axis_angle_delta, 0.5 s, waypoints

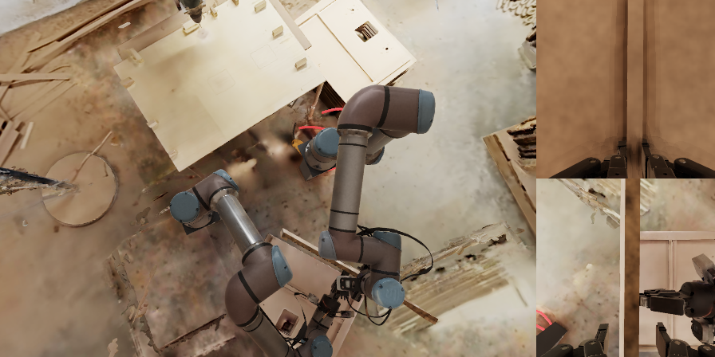R -481 -162 715, 0 0 -100, -59 81 0, 50. L -489 -158 548, 59 -81 4, -1 4 100, 17. Camera -201 51 1894, 14 -6 -99, -42 -91 0

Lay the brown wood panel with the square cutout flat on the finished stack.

right position: -0.9 0.4 6.0; rotation: -0.14 0.18 -0.97 0.4; gripper: 5.1
left position: -0.1 0.0 0.1; rotation: -0.26 0.84 0.48 0.4; gripper: 0.0
